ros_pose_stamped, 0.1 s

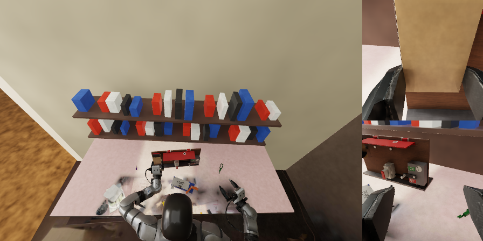R 237 -263 184, 84 54 -5, 54 -84 0, 71. L 390 173 117, 99 14 -1, 14 -99 1, 54. Camera -69 12 1021, 70 1 -72, 4 -100 3
right_pose: {position: {x: 0.2368, y: -0.2632, z: 0.1838}, orientation: {x: -0.696, y: -0.205, z: -0.659, w: 0.196}}
right_gripper: {position: 0.0712}
left_pose: {position: {x: 0.3896, y: 0.1727, z: 0.1171}, orientation: {x: -0.708, y: -0.055, z: -0.702, w: 0.047}}
left_gripper: {position: 0.0540}

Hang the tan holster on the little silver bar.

right_pose: {position: {x: 0.2369, y: -0.2631, z: 0.1839}, orientation: {x: -0.696, y: -0.205, z: -0.659, w: 0.196}}
right_gripper: {position: 0.0719}
left_pose: {position: {x: 0.3908, y: 0.1737, z: 0.1165}, orientation: {x: -0.709, y: -0.057, z: -0.701, w: 0.049}}
left_gripper: {position: 0.0415}
